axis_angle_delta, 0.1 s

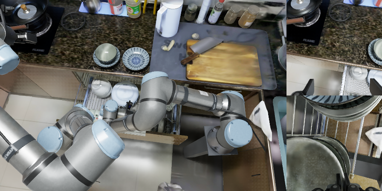R 169 -37 -170, -18 -95 -25, 12 -28 95, 9. L 372 489 415, 47 2 -88, 2 -100 -1, 88. Camera -141 21 1050, 37 -2 -93, -4 -100 1

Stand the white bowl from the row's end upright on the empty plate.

right position: 0.5 1.3 2.1; rotation: 0.99 -0.13 0.00 2.3; gripper: 0.0
left gripper: 8.8
